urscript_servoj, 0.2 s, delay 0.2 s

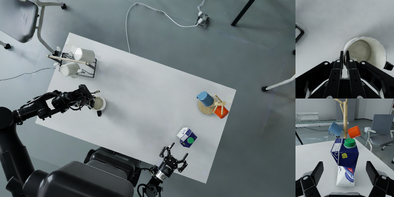R joints -41 -10 65 109 12 21 40, 267 -340 145, 93 -33 -18, -33 -94 0, 87. L joints -67 44 4 -88 86 -43 8, 368 221 63, 20 -19 -96, -61 -79 3, 8. Camera 397 -110 1208, 6 2 -100, 32 -95 0
servoj([-0.7073, -0.1791, 1.1344, 1.9095, 0.2112, 0.3636, 0.6943]) # right
rq_move(0) # right
servoj([-1.1721, 0.7633, 0.0680, -1.5334, 1.4946, -0.7459, 0.1354]) # left
rq_move(230) # left

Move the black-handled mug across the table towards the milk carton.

servoj([-1.2715, 0.8313, 0.0636, -1.6170, 1.4122, -0.8079, 0.1660]) # left
rq_move(255) # left
